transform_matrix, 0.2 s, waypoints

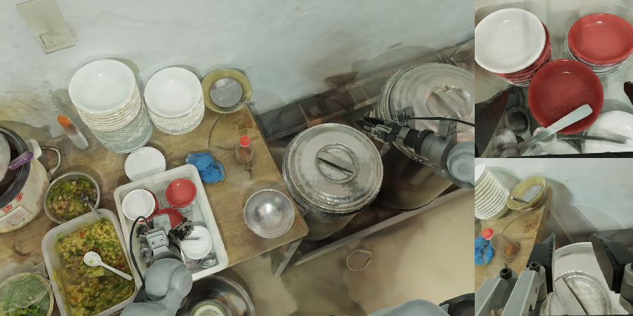R 530 -345 228, 81 31 -50, 12 -92 -37, 36. L 529 264 114, 63 -10 -77, -15 -99 1, 99. Camera 162 212 1280, 36 -17 -92, -42 -91 0
right matrix: 0.576 0.120 0.809 0.530 -0.239 -0.921 0.307 -0.345 0.782 -0.370 -0.502 0.228; gripper: 0.036
left matrix: 0.759 -0.149 0.633 0.529 -0.110 -0.989 -0.100 0.264 0.641 0.007 -0.767 0.114; gripper: 0.099

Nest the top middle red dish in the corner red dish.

right matrix: 0.575 0.118 0.809 0.530 -0.240 -0.921 0.305 -0.345 0.782 -0.370 -0.502 0.228; gripper: 0.037
left matrix: 0.758 -0.153 0.634 0.531 -0.112 -0.988 -0.104 0.261 0.642 0.008 -0.767 0.104; gripper: 0.100
